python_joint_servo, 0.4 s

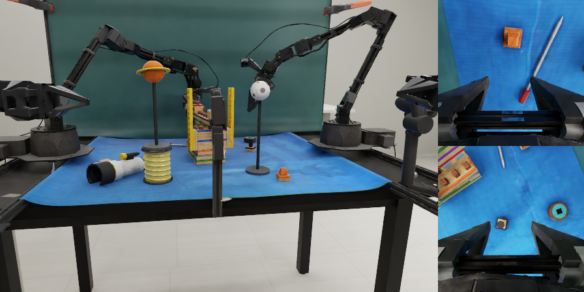R joints -24 -21 45 -2 36 2, 136 -179 162, 22 45 -87, 91 -42 1, 55. L joints 31 35 -19 1 75 26, 263 40 89, 1 2 -100, -100 -8 -1, 55. Camera -979 107 274, 96 -14 -22, -15 -99 0
right.servo_j([-0.417, -0.367, 0.784, -0.040, 0.636, 0.039])
right.gripper.move(0.055)
left.servo_j([0.540, 0.607, -0.331, 0.013, 1.308, 0.460])
left.gripper.move(0.055)

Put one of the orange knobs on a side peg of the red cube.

right.servo_j([-0.412, -0.371, 0.780, -0.042, 0.633, 0.040])
right.gripper.move(0.056)
left.servo_j([0.518, 0.662, -0.402, 0.011, 1.308, 0.485])
left.gripper.move(0.056)
